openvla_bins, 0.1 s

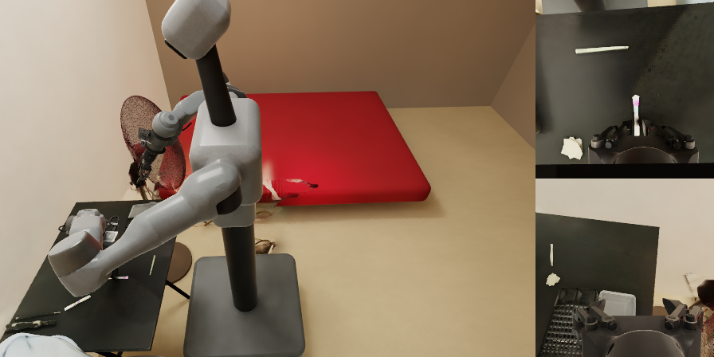R -544 4 1361, -54 69 47, -22 -66 72, 89. L -563 361 1202, 2 75 66, -1 66 -75, 19. Camera 1113, 0 -72 -69

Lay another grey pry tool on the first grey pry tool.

128 128 128 128 128 128 255 128 129 129 128 128 128 57
